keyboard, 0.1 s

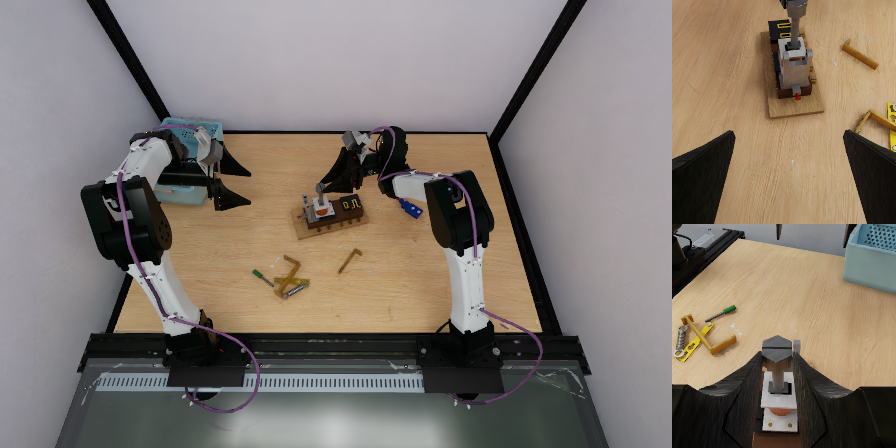R -26 674 511, -95 -1 -32, -32 2 95, 24. L -228 656 493, 96 24 13, 14 -2 -99, 89. Camera 849, 0 86 50, 100 0 0

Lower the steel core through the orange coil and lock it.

R> x14
